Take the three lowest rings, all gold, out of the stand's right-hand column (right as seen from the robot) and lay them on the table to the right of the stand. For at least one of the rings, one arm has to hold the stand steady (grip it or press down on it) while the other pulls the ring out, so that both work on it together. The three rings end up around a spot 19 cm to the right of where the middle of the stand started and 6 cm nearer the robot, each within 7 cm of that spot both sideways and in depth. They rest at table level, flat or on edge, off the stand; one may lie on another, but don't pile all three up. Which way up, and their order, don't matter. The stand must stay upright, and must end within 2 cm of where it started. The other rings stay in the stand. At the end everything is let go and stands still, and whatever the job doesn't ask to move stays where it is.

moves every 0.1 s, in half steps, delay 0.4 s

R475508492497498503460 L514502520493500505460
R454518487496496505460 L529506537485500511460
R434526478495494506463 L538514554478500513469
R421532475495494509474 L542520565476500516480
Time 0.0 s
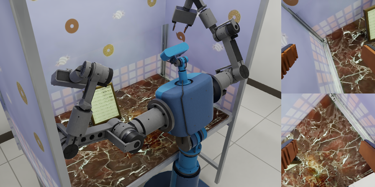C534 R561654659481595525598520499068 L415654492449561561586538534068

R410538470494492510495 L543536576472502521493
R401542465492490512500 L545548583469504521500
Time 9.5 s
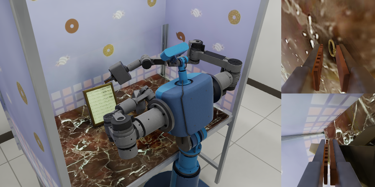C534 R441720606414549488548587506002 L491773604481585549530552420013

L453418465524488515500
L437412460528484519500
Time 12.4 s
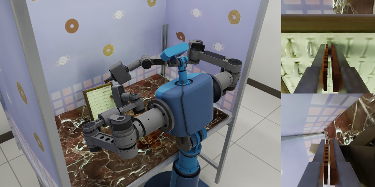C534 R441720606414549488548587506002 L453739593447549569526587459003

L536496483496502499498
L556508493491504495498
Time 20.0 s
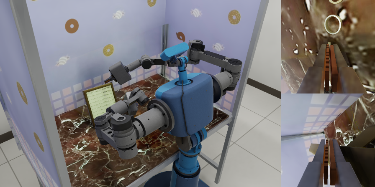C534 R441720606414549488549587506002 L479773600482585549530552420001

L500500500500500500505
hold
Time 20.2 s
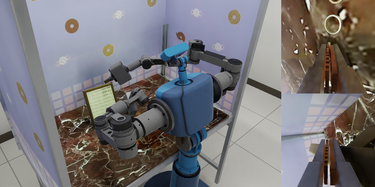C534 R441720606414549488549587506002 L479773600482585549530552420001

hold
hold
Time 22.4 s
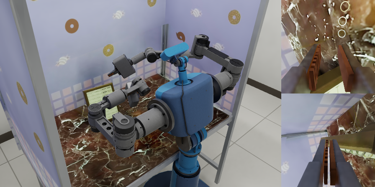C534 R448708606414549487549587506002 L481751594482585550529553420018

hold
hold
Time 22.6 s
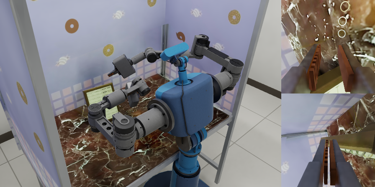C534 R448708606414549487549587506002 L481751594482585550529553420018

hold
hold
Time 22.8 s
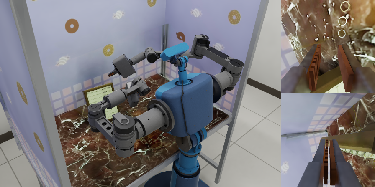C534 R448708606414549487549587506002 L481751594482585550529553420018

done
